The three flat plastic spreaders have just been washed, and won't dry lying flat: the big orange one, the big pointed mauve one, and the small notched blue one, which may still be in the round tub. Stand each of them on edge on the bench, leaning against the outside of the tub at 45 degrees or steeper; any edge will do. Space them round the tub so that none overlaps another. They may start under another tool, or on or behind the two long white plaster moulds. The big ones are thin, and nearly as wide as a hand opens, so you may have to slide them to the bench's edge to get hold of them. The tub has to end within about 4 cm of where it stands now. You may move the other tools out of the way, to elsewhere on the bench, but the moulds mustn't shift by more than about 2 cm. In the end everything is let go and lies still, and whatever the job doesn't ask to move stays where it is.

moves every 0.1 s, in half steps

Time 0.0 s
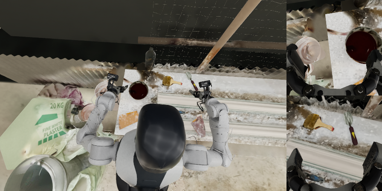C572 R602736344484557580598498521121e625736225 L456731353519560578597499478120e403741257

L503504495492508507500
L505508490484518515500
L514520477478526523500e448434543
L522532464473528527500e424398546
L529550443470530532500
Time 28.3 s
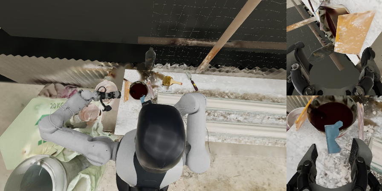C572 R506762322466546582592498540064e565667296 L454759335586549516449586509101e381681266

hold
hold
hold
hold
hold
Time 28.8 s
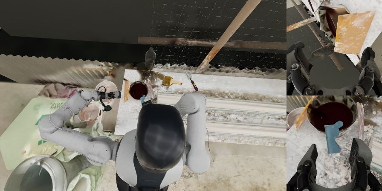C572 R506762322466546582592497540064e565667296 L454759335586549516449586509101e381681266

done
